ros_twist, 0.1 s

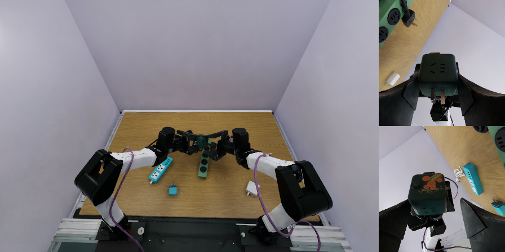R 361 -68 163, 57 72 -41, -56 -3 -83, 82. L 375 -24 167, 61 -69 -39, 52 -1 85, 58. Camera -122 -21 828, 67 5 -74, 3 -100 -3

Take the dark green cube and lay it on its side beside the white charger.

right_twist: {linear: {x: -0.003, y: 0.000, z: 0.002}, angular: {x: 0.00, y: 0.00, z: 0.00}}
right_gripper: {position: 0.083}
left_twist: {linear: {x: 0.000, y: 0.000, z: 0.000}, angular: {x: 0.00, y: 0.00, z: 0.00}}
left_gripper: {position: 0.044}
